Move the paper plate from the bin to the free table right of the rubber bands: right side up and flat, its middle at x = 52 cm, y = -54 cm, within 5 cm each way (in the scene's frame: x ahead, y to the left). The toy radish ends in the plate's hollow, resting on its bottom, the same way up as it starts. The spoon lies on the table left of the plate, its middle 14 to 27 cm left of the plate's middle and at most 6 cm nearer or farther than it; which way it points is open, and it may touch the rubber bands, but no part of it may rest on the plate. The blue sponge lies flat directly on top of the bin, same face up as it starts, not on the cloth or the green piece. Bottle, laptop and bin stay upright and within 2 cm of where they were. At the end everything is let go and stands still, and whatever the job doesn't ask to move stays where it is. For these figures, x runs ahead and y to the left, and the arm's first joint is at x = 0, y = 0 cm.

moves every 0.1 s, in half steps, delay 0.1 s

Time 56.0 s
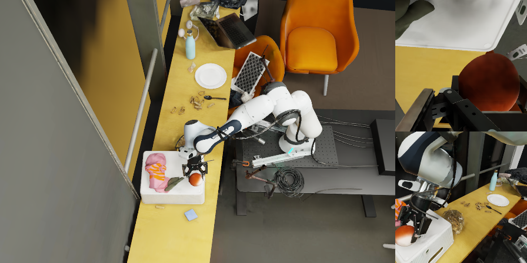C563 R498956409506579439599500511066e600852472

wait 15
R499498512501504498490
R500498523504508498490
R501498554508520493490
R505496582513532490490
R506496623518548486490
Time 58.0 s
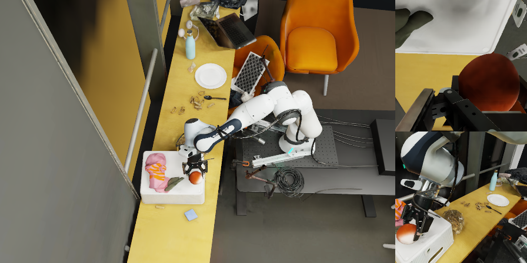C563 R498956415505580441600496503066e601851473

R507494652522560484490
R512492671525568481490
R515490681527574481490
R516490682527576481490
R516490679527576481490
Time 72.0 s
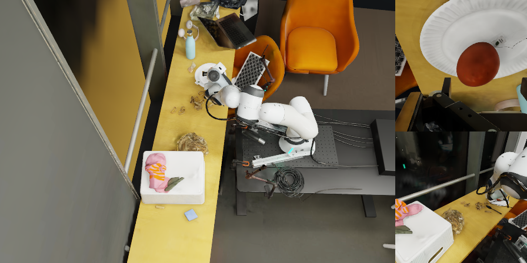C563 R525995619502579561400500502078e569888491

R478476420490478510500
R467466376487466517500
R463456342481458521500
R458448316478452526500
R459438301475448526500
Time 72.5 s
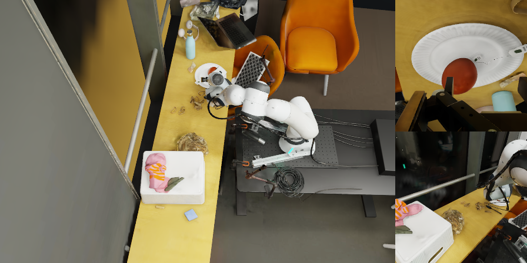C563 R519992599486583554402494483078e577874491

R459428301474446528500
R461420308476446527500
R467416330479450527500
R473420348483454525500
R477426356487458523500
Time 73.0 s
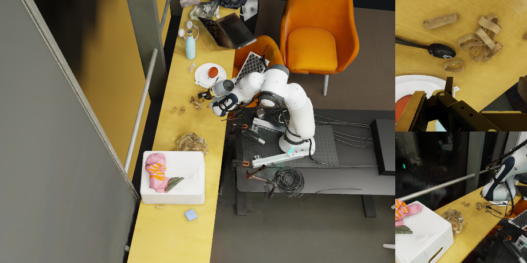C563 R509983561458586529414474455078e598853501

R479436360489460521500
R476444348486462522500
R473450335483464522500
R475452326480464523500
R474452321477464523500
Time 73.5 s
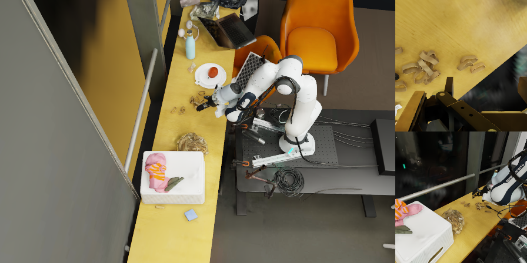C563 R503973530444582507435461434078e613846509

R477452318475462526500
R475452316471460528500
R478460332477468507500
R480466349485476486500
R483468375497486465500
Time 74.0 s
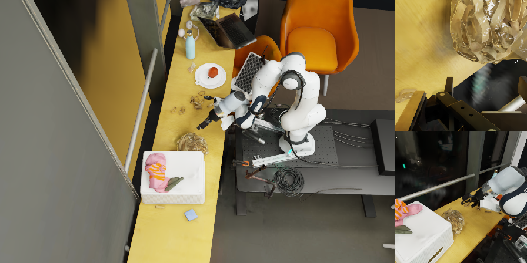C563 R504969495442580483457453423078e617845513

R481464394507494455500
R482460405513498450500
R486460411516500447500
R489462403517500445500
R487464389518500443500
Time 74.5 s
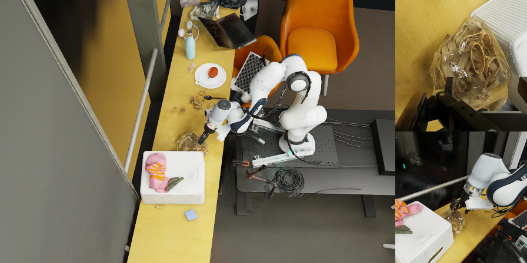C563 R508968474477597489453480414078e616845509

R483466375517500442500
R479472367515502441500
R471482351506512446500
R462494337501524450500
R450508322492536458500
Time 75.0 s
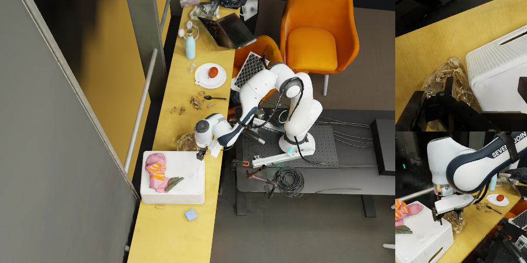C563 R511962449513599504454510412078e601851500

R441514311488546463500
R435516303484552468500
R428514303486556469500
R423512305486556469500
R421512308488558470500
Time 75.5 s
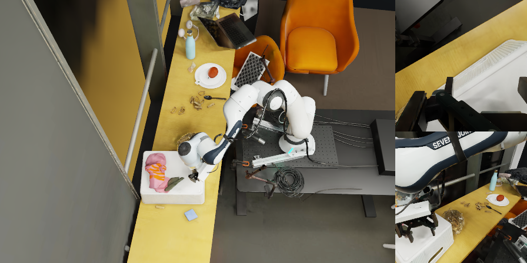C563 R506961414530595495438515423078e581869487

R422530326489556471500
R425550346492554474500
R423592375501542498500
R415622394513532523500
R417636424521524539500
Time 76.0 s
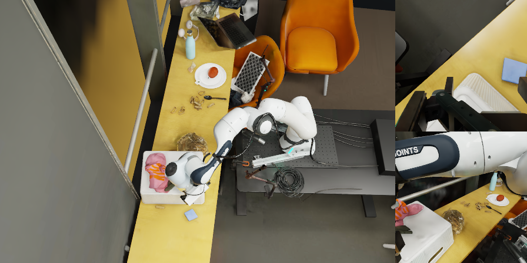C563 R500969385536592487426519436078e572890465

R428642442524520544500
R442628458522516540500
R448612472519516535500
R453586489515514527500
R458566498510514520500
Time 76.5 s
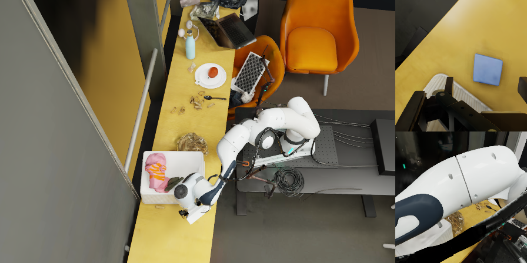C563 R494988374514599499421511439078e574898454

R464544505505514514500
R465532506501514511500
R468526508501514508500
R471526508501512506500
R474524508501512506500
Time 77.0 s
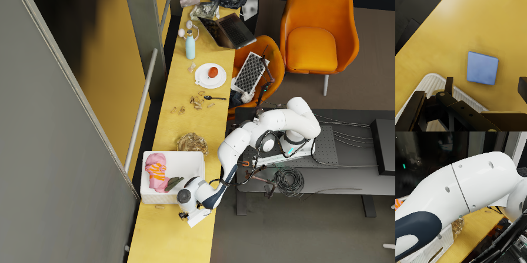C563 R493991374511599500420509440078e575900452

R475524506501512506500
R475524506501512506500
R475524506501512506500
R475524506501512506500
R475524506501512506500
R479524504501510506500
R484518501499508504500
R491512498
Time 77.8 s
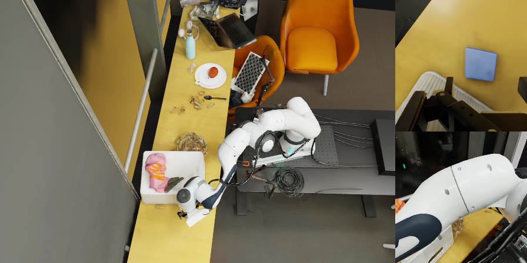C563 R490994375508600501418507443078e574901452

R494504498
R497500498
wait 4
R498508499
R498516499500504500500
R502540497500508500500
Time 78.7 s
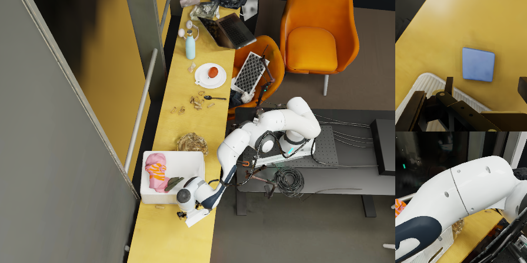C563 R490994375508600500417506445078e574902452

R505560496500510500500
R508574496500510500500
R508578496500508497500
R510570497500506497500
R506562495
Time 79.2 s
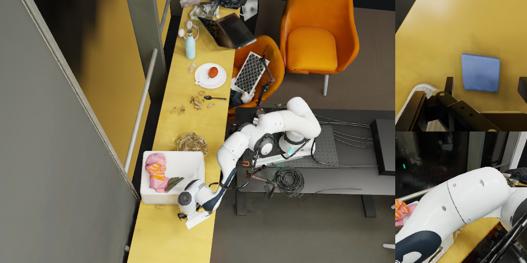C563 R491999375508600501414507449078e574907450

R504544495
R502532494
R502522494
R502518494
R502516494
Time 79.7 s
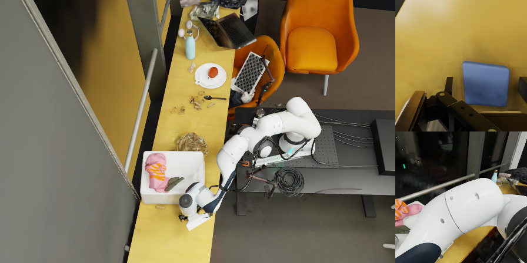C563 R491999375507600501414507449078e574911450

R502516494
R502512494
R501506496
R501504496
R501502496
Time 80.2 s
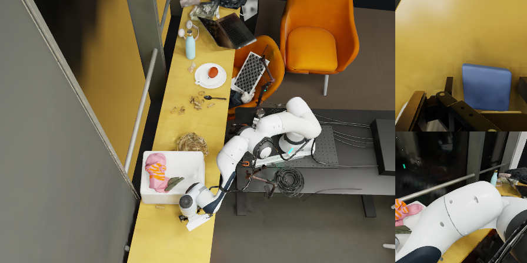C563 R491999375507600501414507449078e574912449

R502502494
R504502495
R504502495
R504502495
R504502495
R504502495
R504502495
R504502495
R502502497
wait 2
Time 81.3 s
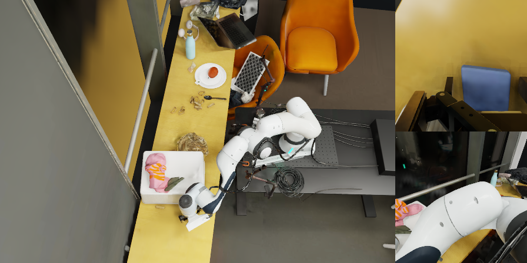C563 R491999375508600500413507450078e574913449

hold
hold
hold
R500500500500498500460
R500500500500498500460
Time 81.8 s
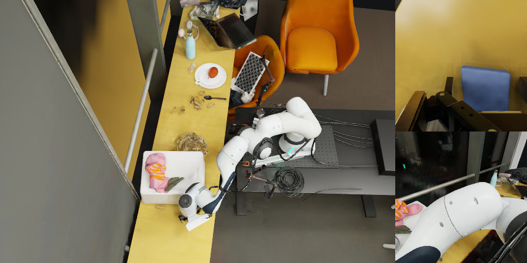C563 R491999374508600500413507450076e574913449

R500500500500498500460
R502500501500498500460
R502500501500500500460
R502500501500500500460
R502500501500500500460
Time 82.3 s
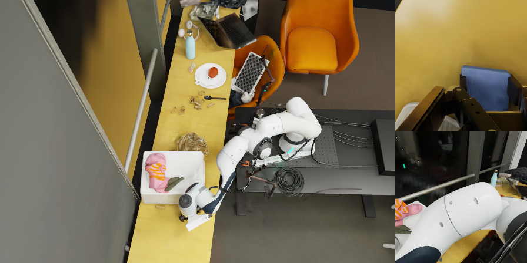C563 R491999374508600500414507450049e574913449

R502500501500500500460
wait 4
R502492501
R499484502
R499460502
R498438503
R496424505
R501418508
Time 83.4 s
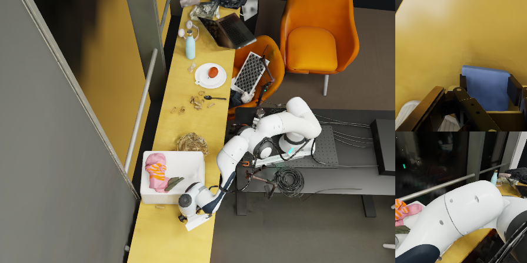C563 R490999373507600498413505451049e574911449

R507434513
R511450516505498496490
R514472518505498496490
R514484518505498496490
R517492518505498496490
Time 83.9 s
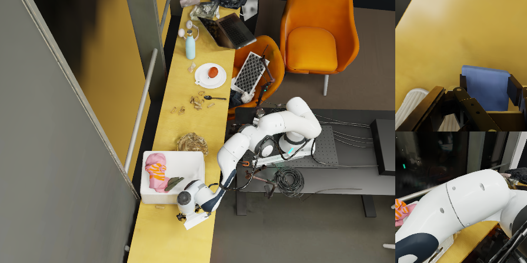C563 R489999372506600497413504451049e575907449

R515492517505498496490
R513490515505498496490
R512488514
R512488514
R512486514
R512486514
R512488514
R512488514
R512488514
R512488514
R512478514502500494490
R512470514498504493490
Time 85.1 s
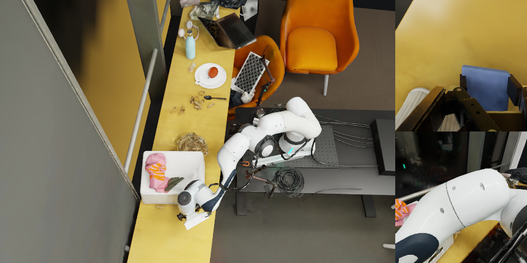C563 R490999373507600498413505450049e574905450

R509446515489512489490
R507428518481518483490
R509396522471528475490
R510370523462534468490
R513350525457540464490
